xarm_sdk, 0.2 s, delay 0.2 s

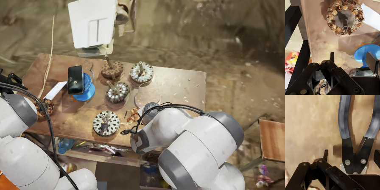R 312 -77 21, 1 -2 -100, -97 23 -1, 80. L 476 570 202, -5 -45 -89, 100 -9 -1, 60. Camera -34 -38 1170, 45 1 -89, -2 -100 -2
right.set_servo_cartesian([311.7, -76.8, 20.9, -179.4, -1.3, -103.2])
right.set_gripper_position(780)
left.set_servo_cartesian([476.3, 569.5, 201.8, -179.4, 27.0, 85.2])
left.set_gripper_position(583)

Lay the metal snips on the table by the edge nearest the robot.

right.set_servo_cartesian([304.3, -72.0, 130.7, -180.1, -0.2, -104.1])
right.set_gripper_position(776)
left.set_servo_cartesian([476.1, 569.6, 201.8, -179.4, 27.0, 85.2])
left.set_gripper_position(579)
